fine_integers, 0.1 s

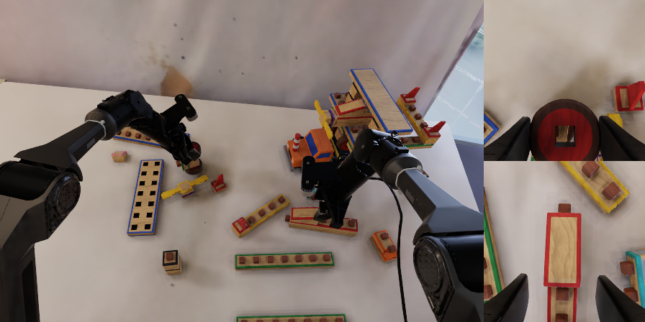R 386 -162 91, -1 26 -97, 100 -2 -2, 49. L 508 166 99, 30 -40 -87, -80 -61 1, 51. Camera 2 -36 733, 60 8 -79, 13 -99 0
38563,-16179,9146,-20968,-20526,-2536,4855,50752,16566,9870,25318,-12533,6768,5103

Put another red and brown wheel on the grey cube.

38562,-16185,9146,-20968,-20530,-2534,4954,51682,16848,9561,25460,-12559,6857,1048
